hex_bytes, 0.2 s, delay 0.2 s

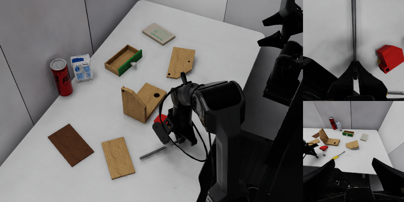R 366 782 944, -81 53 27, 33 3 94, 100. L 90 998 671, 2 100 0, -46 1 89, 7. Camera 1023, 0 77 64, 100 0 0

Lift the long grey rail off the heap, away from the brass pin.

8008008008008008000007FC7FA812800800800FFF
